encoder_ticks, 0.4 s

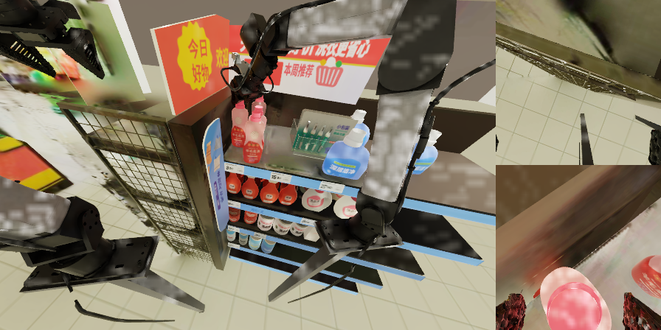R joints 34 111 104 -42 2 2, 437 -21 205, 56 33 -76, 52 -86 0, 61. L joints 11 78 99 -85 5 10, 275 354 303, 46 1 -89, 0 -100 -1, 94. Camera -126 27 367, 75 -13 -65, -12 -99 6
2435,3310,3230,1568,2071,2067,61,2175,2930,3177,1086,2103,2164,94

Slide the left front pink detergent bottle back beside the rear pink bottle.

2436,3267,3304,1445,2074,2067,61,2175,2930,3177,1086,2103,2164,94
